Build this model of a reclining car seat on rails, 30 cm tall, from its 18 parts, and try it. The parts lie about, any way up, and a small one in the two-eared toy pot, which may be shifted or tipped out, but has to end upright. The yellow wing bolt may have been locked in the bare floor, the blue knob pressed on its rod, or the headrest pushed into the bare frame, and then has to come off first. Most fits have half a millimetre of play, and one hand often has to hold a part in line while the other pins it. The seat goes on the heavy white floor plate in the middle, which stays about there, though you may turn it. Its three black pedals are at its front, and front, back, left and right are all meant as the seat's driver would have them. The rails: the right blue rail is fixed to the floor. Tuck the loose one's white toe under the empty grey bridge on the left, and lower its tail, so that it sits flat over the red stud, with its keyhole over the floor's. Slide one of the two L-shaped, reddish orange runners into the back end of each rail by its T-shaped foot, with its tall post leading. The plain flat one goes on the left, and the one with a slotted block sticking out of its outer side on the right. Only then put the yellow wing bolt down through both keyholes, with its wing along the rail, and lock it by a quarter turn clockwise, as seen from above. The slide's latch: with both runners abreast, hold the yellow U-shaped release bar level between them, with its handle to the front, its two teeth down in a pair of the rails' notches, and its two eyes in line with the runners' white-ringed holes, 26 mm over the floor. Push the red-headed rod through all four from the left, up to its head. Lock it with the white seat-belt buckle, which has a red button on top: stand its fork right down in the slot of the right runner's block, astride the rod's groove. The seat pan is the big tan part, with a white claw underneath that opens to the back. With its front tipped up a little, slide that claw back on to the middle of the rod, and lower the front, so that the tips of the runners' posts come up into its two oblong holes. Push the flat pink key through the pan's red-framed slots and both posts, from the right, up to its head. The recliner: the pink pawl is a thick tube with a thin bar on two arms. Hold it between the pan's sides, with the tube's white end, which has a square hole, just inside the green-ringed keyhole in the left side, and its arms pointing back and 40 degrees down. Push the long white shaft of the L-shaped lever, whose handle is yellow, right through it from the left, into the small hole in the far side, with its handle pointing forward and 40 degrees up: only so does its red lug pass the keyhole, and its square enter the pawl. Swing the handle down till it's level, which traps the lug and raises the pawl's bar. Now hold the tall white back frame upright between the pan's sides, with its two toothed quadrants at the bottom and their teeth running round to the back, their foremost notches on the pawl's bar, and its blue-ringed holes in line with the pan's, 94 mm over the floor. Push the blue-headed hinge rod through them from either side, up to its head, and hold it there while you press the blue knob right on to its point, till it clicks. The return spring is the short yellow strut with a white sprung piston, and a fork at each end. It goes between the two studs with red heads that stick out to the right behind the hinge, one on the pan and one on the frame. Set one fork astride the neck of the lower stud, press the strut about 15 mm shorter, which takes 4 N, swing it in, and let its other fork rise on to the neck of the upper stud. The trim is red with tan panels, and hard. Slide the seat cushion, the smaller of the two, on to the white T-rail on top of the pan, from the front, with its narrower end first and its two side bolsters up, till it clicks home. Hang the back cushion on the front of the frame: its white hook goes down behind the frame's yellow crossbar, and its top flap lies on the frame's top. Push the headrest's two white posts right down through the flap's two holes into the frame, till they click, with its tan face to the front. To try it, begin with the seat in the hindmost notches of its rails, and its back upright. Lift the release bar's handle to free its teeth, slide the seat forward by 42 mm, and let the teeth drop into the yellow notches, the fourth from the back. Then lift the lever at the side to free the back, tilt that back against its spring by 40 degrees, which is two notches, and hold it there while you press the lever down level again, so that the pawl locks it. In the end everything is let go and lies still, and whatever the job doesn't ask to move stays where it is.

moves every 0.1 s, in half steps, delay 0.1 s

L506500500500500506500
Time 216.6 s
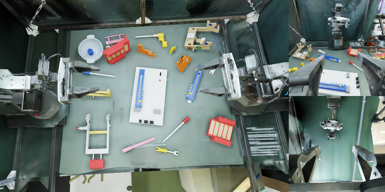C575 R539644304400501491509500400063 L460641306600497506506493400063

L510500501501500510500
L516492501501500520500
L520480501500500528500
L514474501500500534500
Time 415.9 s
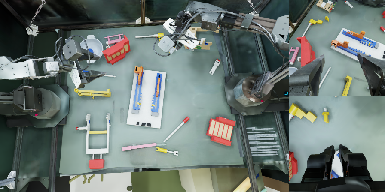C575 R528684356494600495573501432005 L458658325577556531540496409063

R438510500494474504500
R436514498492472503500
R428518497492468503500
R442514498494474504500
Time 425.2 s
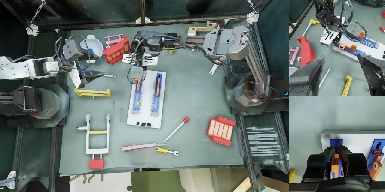C575 R492710338499597475599498487005 L458658325577556531540496409063

R500494500
hold
hold
hold
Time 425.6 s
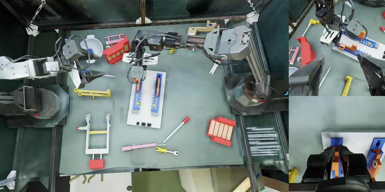C575 R492710338498597475599498487005 L458658325577556531540496409063

hold
R498500498
R498500496
R498500494
R499500492
R497500490
R499502490
R498502494
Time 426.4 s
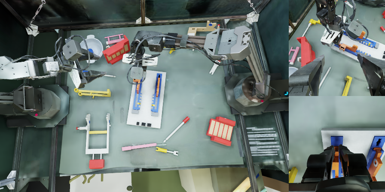C575 R492710337499597475599498487005 L458658325577556531540496409063

hold
hold
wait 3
R500494506 L496502506500500504500
R501484512 L493502516500500508500
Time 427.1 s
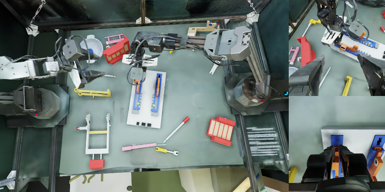C575 R492710336499597475599498487005 L457658325577556531540497408063

R503462522 L488498527497502512500
R502442530 L486490535495502516500
R512440535504504496500 L490480533491506511500
R520448535510506493500 L496474526489512509500
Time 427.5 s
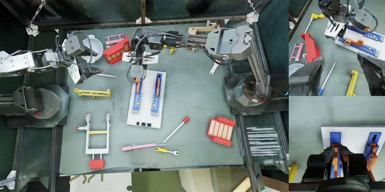C575 R493703338500597475599496487005 L454659330571565528536501407063

R534468536519512483526 L505462520490518499500
R542484535523516477526 L511450517492522494500
R550492535528516476515 L517438515495524484500
R552494533530516476500 L521426515499526478500
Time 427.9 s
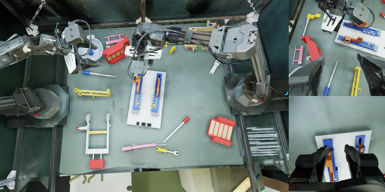C575 R500699344510599487596487476030 L455653334573566516523498403063

R554494531532516476500 L519434513501520478500
R556494534532516476500 L517442509501514482500
R554492535533516478500 L512462503501508488500
R552494535533516478500 L508476499499504492500
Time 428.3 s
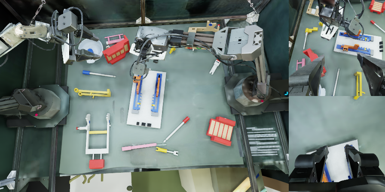C575 R509698349523597504590480462031 L457645336580559509512498401063

R550504537535516480500 L504484500
R548516537537516480500 L504488502
R546526539539514482500 L504486500
R546530541539510484500 L502488500
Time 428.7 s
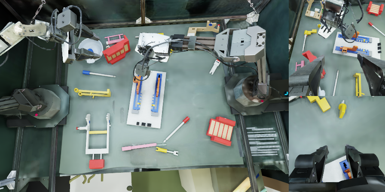C575 R517699355534591522583482447031 L457645336581558508512497401063

R544530537539508486500 L504486500
R538526536535506488500 L502488500
R528520528527502490500 L502488500
R522518525525500492500 L502488500
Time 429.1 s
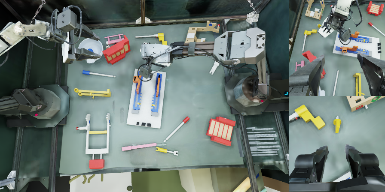C575 R522702360540583538579489440031 L457645336581558508512497401063

R523520521522500493500 L502486500
R519520519518498493500 L504488500
R517518517514498493500 L502490500
R517514517514498493500 L502492500
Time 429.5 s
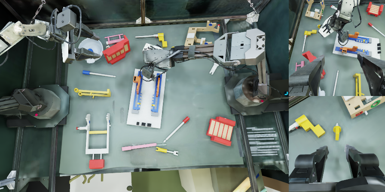C575 R525704362541578546578495438031 L458644336581558508512497401063

R517514517514498493500 L502492500
R517516517516498493500 L502492500
R513516513512498495500 L502492500
R509514509506498492500 L502492500
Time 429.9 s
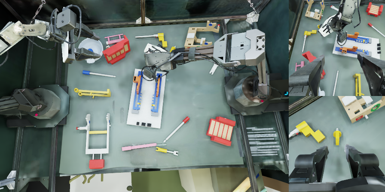C575 R527705364542574553578500438031 L458644336581558508512497401063

R508512506502498494500 L502490502
R506512506502498494500 L500492500
R506512506502498494500 L500494500
R508512506502498494500 L500494500
R508514504500498494500 L500494500
R506512506500498494500 L500494500
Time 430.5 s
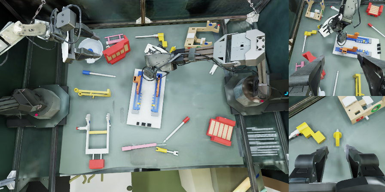C575 R527705364542574553578500438031 L458644336581558508512497401063

R506512506502498494500 L500494500
R506512506502500494500 L500494502
R506510504 L502498500
R506510504500498494500
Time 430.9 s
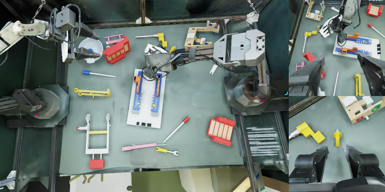C575 R527705364542574553578501438031 L458643336582557508512497401063

R506512504500498494500
R506512504500498494500
R506512504500498494500
R506512504500498494500
R506512504500498494500
R506512504500498494500
R506512504500498494500
R506512504500498494500
R506512504500498494500
R506512504500498494500
R506512504500498494500
R506510504500498494500
R504508504
R504504504
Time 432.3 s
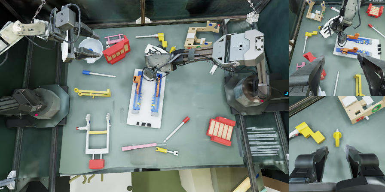C575 R527705365542573554579500438031 L458643336582557508512497401063

R504504502
R502504502
R504504502
R502504502
R502504502
R504504502
R502504502
R502502502
R502504502
R505512508500502498500
R507518514500506498500
R511526519500508498500
R511526523500508498500
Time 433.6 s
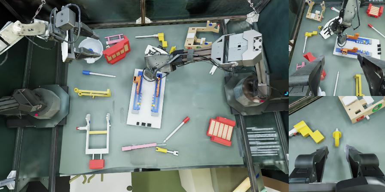C575 R528708365544572553578498438031 L458643336582557508512497401063

R509522523502508500500
R505516518502506502500
R505512516
R505514516
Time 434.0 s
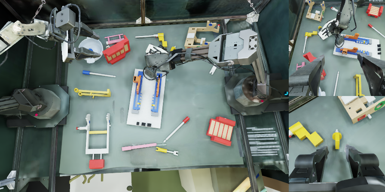C575 R529711367545572552577499436031 L458643336582557508512497401063

R509514515
R511514513
R511512513
R509510511
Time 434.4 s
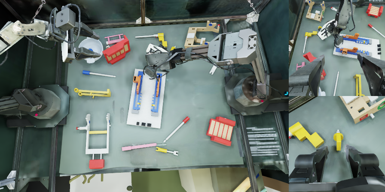C575 R530712369545573552577499436031 L458643336582557508512497401063

R507508508
R506506506
R506504506
R506504506
R506504504
R504502504
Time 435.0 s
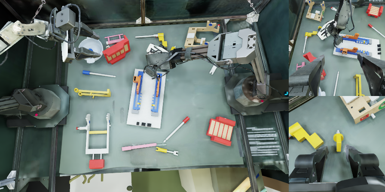C575 R530713369545572552576499435031 L458643336582557508512497401063

R504502504
hold
R502502502
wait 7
R500498502500502500469
R500500500500502500469
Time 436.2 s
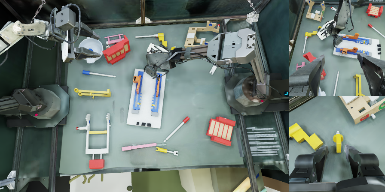C575 R531714370546572552576499435017 L458643336582557508512497401063

R500498500500500500482
R498498500500500500492
R500498500500500500492
R498498500500500500492
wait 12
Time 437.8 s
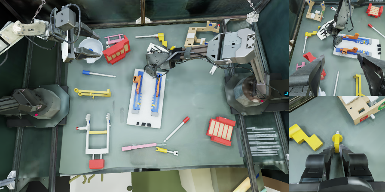C575 R531713370546572552575499434008 L458643336582557508512497401063

hold
R500490500
R500476500
R498452500
R496428500498500502492
R497418492488500503492
R499422484478502503492
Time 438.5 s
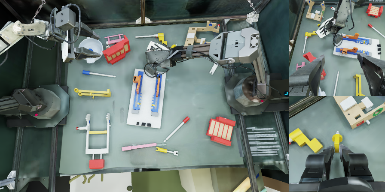C575 R531706369548573550575495435008 L458643336582557508512497401063

R500426476468502504492
R502432470462502506492
R500432466459500507492
R496432464457498509492
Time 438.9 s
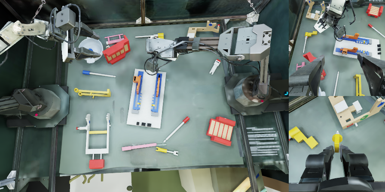C575 R532696364548582532575480437008 L458643336582557508512497401063

R496432464459496511492
R494432462459492513492
R492430461461490516492
R492428463461488518492
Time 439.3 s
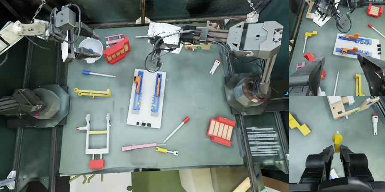C575 R531686357543589512579469447008 L458643336582557508512497401063

R490442463463486520492
R488456465463484520492
R482486467463484522492
R478514467464484524492
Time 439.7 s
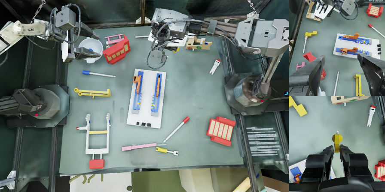C575 R529680351535594494586466463008 L458643336582557508512497401063

R474530466466484526492
R476538464464486526492
R474540462464488528492
R474542462466490528492
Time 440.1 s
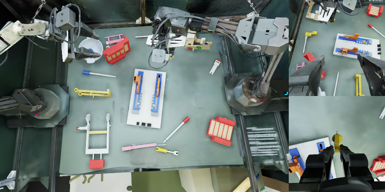C575 R524687345521595477594474479008 L458643336582557508512497401063

R472542462466492528492
R470544464468496530492
R470542466470498530492
R474540472474502526492
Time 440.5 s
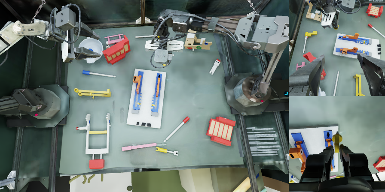C575 R518693340505592460599489488008 L458643336582557508512497401063

R483530479481502517492
R489528481487502509492
R493528484492502505492
R497526482492502503492
